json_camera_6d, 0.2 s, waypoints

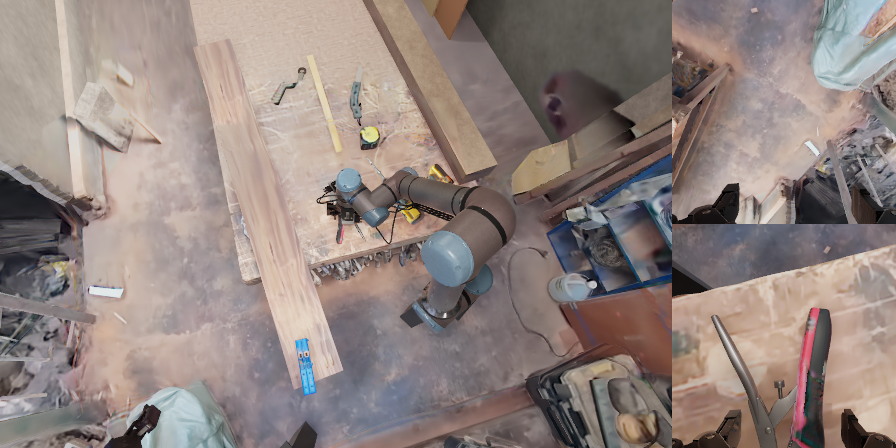R 39 -28 1453, 0 34 94, -100 0 0, 80. L -459 451 866, -33 -2 94, -70 68 -23, 88. Camera 1397, 0 -35 -94
{"right": {"position": [0.039, -0.028, 1.453], "rotation": [-0.004, 0.939, -0.345, -1.000, -0.004, 0.002], "gripper": 0.080}, "left": {"position": [-0.459, 0.451, 0.866], "rotation": [0.635, 0.737, 0.233, -0.699, 0.676, -0.232], "gripper": 0.088}}

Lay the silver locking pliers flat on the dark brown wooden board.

{"right": {"position": [0.039, -0.020, 1.474], "rotation": [-0.005, 0.939, -0.344, -1.000, -0.004, 0.001], "gripper": 0.080}, "left": {"position": [-0.459, 0.451, 0.866], "rotation": [0.635, 0.737, 0.233, -0.699, 0.676, -0.232], "gripper": 0.088}}
